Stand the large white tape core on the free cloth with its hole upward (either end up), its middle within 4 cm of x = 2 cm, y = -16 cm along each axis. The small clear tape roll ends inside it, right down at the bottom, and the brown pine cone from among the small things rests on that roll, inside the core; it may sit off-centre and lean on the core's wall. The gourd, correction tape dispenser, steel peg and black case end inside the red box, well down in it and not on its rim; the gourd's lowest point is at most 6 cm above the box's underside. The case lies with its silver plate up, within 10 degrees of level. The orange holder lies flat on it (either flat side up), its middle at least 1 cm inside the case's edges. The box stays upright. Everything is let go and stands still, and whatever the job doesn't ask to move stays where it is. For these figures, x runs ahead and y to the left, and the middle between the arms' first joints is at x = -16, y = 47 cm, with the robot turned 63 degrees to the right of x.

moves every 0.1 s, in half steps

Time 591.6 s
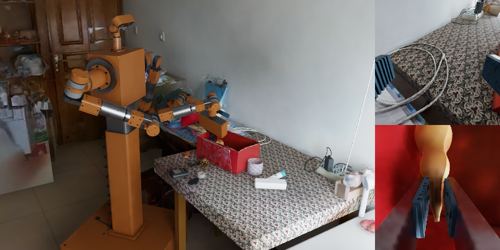C519 R533693723507593537572521434013e455647677 L556681781588537469466502406088e429692832

R499516499
R499516499
R500514500e502508484
R500510500e503506483
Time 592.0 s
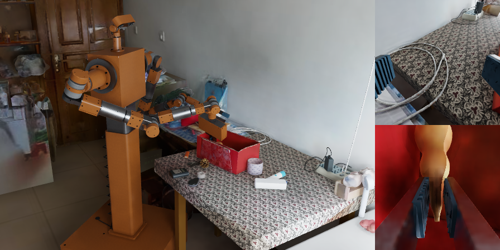C519 R532697723506593537572522434013e455648675 L556681781588537469466502406088e429692832

R501510496
R500510497
R499506499
R500502500500500500517
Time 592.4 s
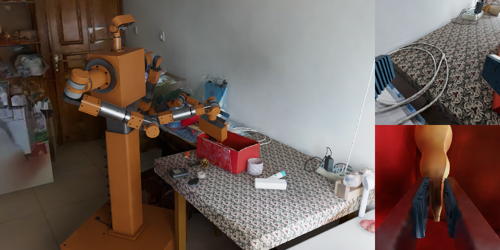C519 R533698723507593537572521434015e455649674 L556681781588537469466502406088e429692832

R500500500500500500517
R500500500500500500512
hold
hold
